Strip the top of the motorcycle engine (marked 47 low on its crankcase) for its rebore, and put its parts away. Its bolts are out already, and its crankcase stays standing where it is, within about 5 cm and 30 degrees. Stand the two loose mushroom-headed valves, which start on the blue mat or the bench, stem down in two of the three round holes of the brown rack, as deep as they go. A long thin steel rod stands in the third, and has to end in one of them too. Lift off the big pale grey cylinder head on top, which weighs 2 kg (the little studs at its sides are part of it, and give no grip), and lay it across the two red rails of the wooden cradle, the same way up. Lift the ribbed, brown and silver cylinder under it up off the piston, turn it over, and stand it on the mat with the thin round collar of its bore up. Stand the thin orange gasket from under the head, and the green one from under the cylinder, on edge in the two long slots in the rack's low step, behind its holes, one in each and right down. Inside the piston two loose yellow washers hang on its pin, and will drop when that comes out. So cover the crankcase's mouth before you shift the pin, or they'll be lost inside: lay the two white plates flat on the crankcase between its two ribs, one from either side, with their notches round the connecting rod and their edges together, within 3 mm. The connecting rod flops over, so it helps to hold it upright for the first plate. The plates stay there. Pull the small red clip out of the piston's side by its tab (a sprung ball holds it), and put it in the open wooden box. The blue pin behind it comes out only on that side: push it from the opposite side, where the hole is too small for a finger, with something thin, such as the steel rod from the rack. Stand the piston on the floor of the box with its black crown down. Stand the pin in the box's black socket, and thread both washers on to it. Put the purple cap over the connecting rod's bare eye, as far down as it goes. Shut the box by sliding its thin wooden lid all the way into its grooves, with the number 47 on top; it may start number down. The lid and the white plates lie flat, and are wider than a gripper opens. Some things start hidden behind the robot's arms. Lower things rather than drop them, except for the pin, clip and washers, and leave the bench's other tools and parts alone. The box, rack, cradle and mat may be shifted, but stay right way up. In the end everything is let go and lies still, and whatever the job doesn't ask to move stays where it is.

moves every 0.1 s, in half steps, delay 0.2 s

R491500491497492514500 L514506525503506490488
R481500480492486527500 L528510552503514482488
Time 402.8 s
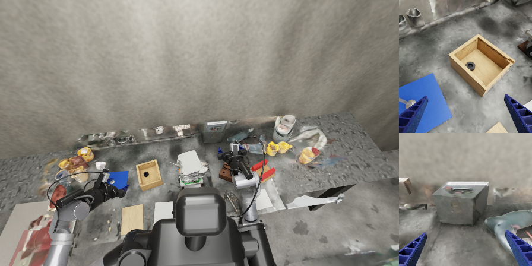C551 R538740413479526594598501521103e561761301 L389741356531559575593498463103e376706241

R492498473489486531500e547492486 L535510561503518482477
R496496472492486529500e556492480 L537506559503518484483
R507494464492488529500 L546500552503522488473
R511494457489490531500 L550496546503524492481
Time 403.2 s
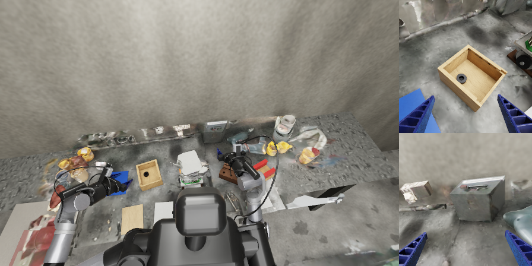C551 R533739409464526590593521531103e566761299 L395743366545553572588489453081e372707250

R520488449489490531500 L555492537502526496473
R524486446487490533500e533496461 L558488531504526500481
R527486444485494531500e533496459 L558486527504526502474
R527486440485494531500 L560486523502526504483
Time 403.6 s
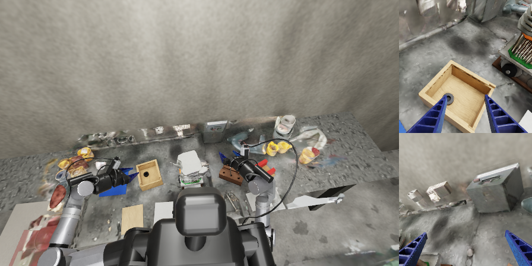C551 R534737399450522584582545537103e572760293 L407742374560549564577486438047e369706264

R517486439485492531500 L559486521502526506477
R517490443484494529500 L561486519503526508484e507514565
R502492444482492529500 L561488519501526508480e511522567
R494494447482492529500 L565486521502526506488
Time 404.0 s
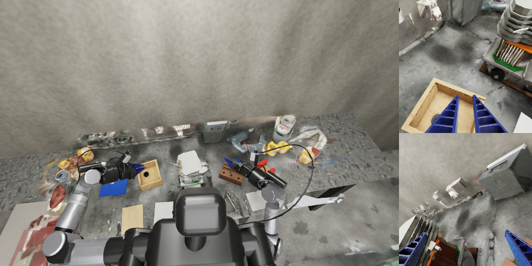C551 R538733387440518578566566535103e576760286 L419739379569551552565490424017e369704277

R482496452482492529500 L560488523503524510500
R473500456480492528500 L563492521501526510500
R461502461480492528500 L562494523501526510500e532520581
R455504464480492528500e489504467 L562496525501524510500
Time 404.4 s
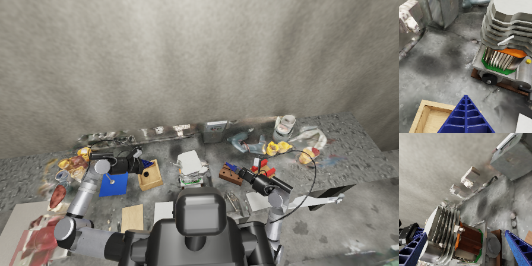C551 R536732377433515573550581529103e576761281 L430737382573554541552494415000e371707289

R440508467480490528500e489504465 L564496525499522510500
R434514471480490526500 L560500527499522512500
R455508480487494517500 L537500517499514508500
R455508486489494515500 L533502517499512508500
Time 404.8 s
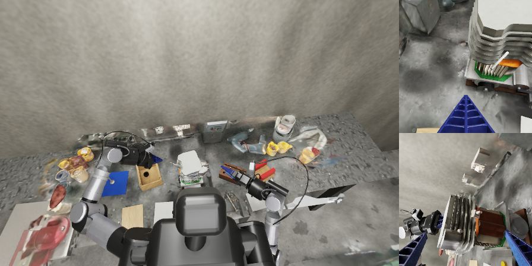C551 R525733369425510566527595517103e573762275 L445737387575561526534498406000e379709307

R447510490487494517500e500498478 L537506519499514510500
R445510488487492517500e510494477 L541504519499516508500e548504552
R469510489493494509500 L519502512500508504500e530508530
R475508492493496509500 L517498509500506502500
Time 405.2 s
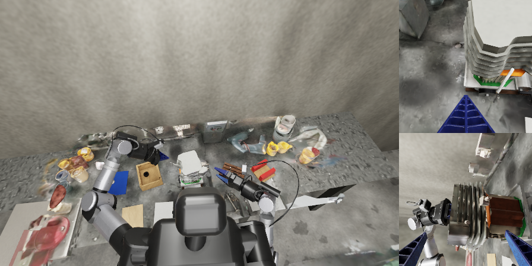C551 R515734366421506562515598509103e569763272 L452738390573566518524499403000e387708317

R472508494493498509500e509496487 L517500511500506504500
R472506494493498507500e519492487 L521502510500506504500
R477508492493496507500 L515502509500506504500
R480504494496496506500 L511502507500506502500
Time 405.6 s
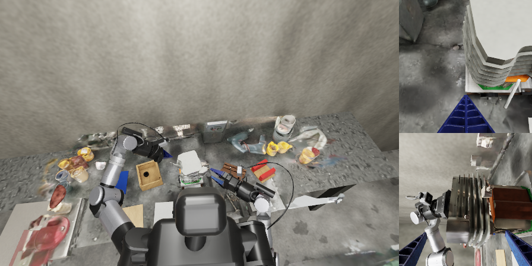C551 R509735365420503560508600505103e570763269 L456739392572568514519499402000e393709323

R486504497496498506500e512494495 L510502505
R488504499e521492494 L508504505500502502500
R488508495496498502500 L508502505500504504500
R490504497496498504500 L508502503
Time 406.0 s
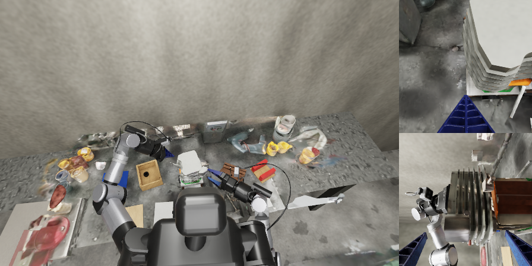C551 R506735364419501558504600503103e571762268 L458739394571569512517499401000e395708325

R492504497 L508502505
R490504499498500504500 L506502504500502502500
R494504500e512494497 L504500502
Re516494499
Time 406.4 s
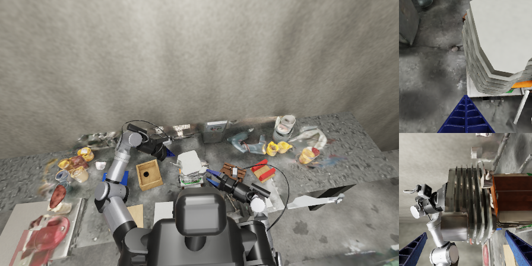C551 R504736364418501557502600501103e572762268 L460739394570570510515499401000e397707327

R500504498
hold
hold
hold
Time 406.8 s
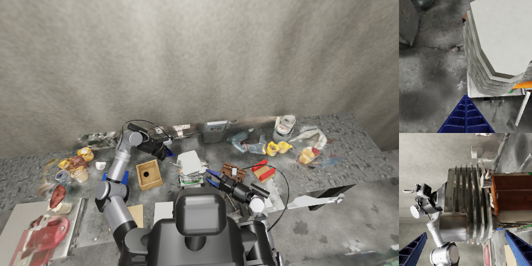C551 R503736364418500557501600500103e574761267 L460739395570571510514500401000e398707327

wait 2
R494502502
R490504505
R492504505
R491502507500498500500e509498511
R489502509e511498515
R490500505
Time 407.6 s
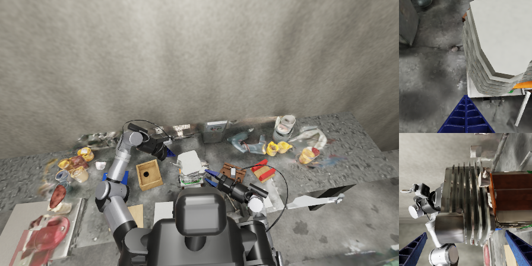C551 R501737364418501557501600500103e573761268 L460739395570571510514500401000e398707327

R490500505
R489500509
R489498509
R489498507
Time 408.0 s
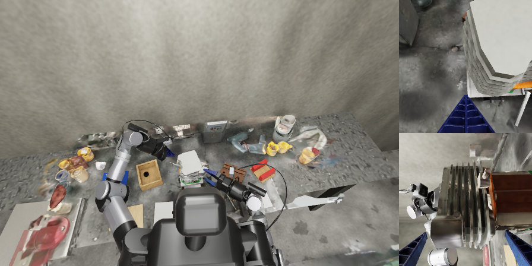C551 R499737365417501556501600500103e574761270 L460739395570571510514500401000e398707327

R489498509
R491498507e507498511
R489498507e509498511
R487500507
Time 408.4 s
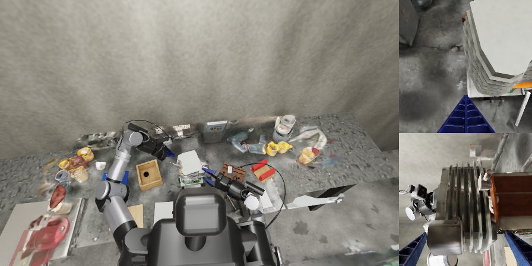C551 R497737367418501557501600500103e574762272 L460739395570571510514500401000e398707327

R492498505
R493498507
R491498509
R487498509
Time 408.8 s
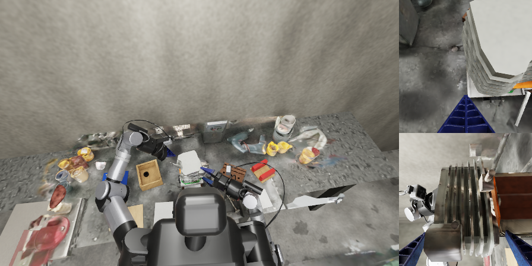C551 R495737368417501556501600500103e574761273 L460739395570571510514500401000e398707327

R487498509
R500500500
R500500500500500500500
R496500502
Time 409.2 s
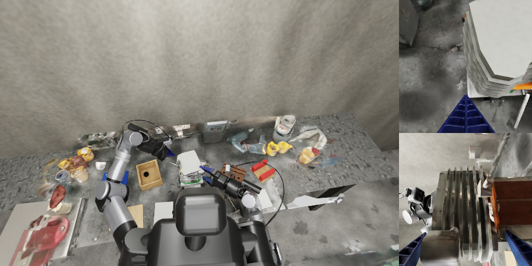C551 R495738370418501557502600500103e574762275 L460739395570571510514500401000e398707327

R498498502
R502496500
R504494498
R504494498
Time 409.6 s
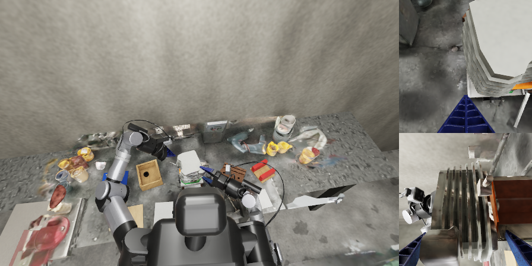C551 R495738369418502557502600500103e574762274 L460739395570571510514500401000e398707327

hold
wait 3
R500496500
R500492500
R500490500
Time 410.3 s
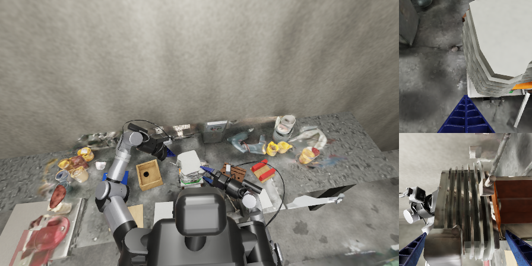C551 R495737369418501557501600500103e574762274 L460739395570571510514500401000e398707327

R500490502
R500490502
R500490502
R500490502
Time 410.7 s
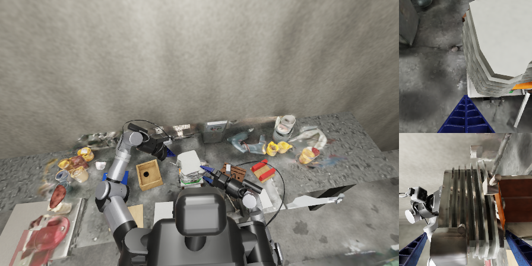C551 R495736369418501557501600499103e575761275 L460739395570571510514500401000e398707327

R500490502
R500486502
R500500500500500500500
hold
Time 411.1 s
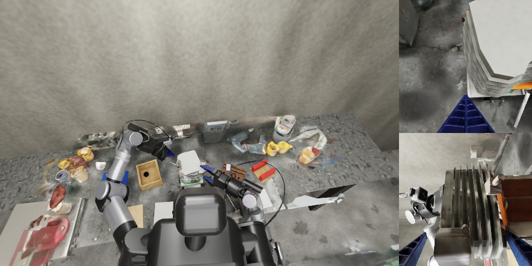C551 R495735369418502557502600499103e575761276 L460739395570571510514500401000e398707327

R500500502
hold
hold
hold
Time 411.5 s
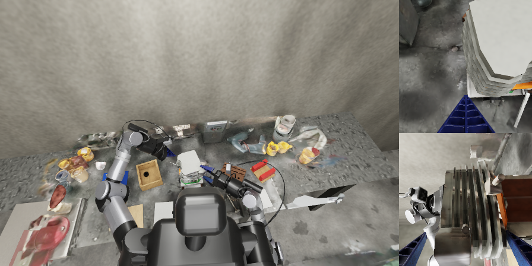C551 R495735369418502557502600499104e575761276 L460739395570571510514500401000e398707327

hold
L504500498
L506500494
L508500495
L506502496
L506502496
L506502494
L506502494
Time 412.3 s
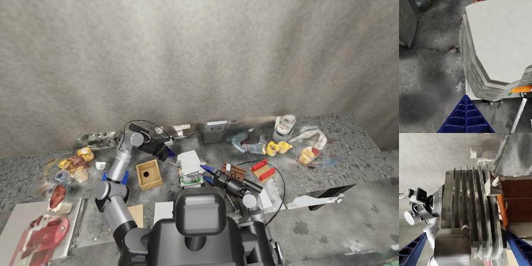C551 R495735369418502557502600499104e575761276 L462739394570571510514500401000e398707327

L502500496
L502500496
L504500494
L506500494
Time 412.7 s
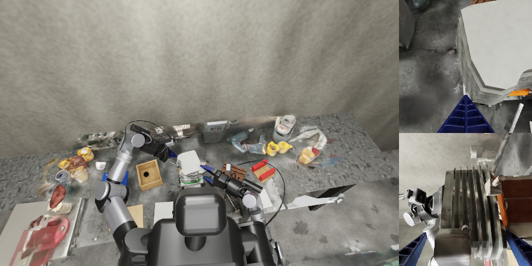C551 R495735369418502557502600499104e575761276 L463739393570571509514500401000e398708327

L504500496
L509500493
L500500500
L500500500500500500500
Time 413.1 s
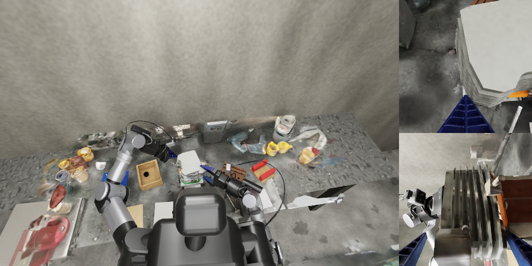C551 R495735369418502557502600499104e575761276 L464740392569571510515500401000e397708327

hold
hold
L508500495
L517500489
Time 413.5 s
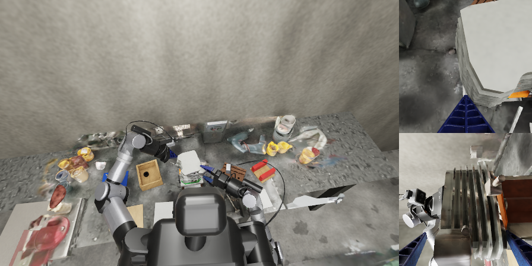C551 R495735369418502557502600499104e575761276 L464740392569571510515500401000e397708327

L515500489
L515500487
L515500487
L517500485
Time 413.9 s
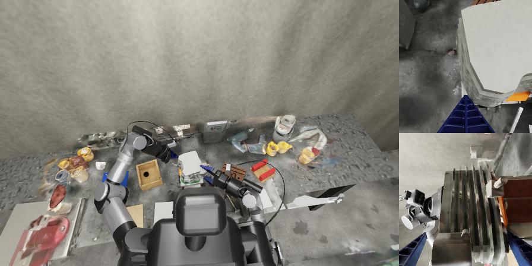C551 R495735369418502557502600499104e575761276 L466740391569572511515501401000e397708326

L511500491
L509500491
L511500491
L513500489
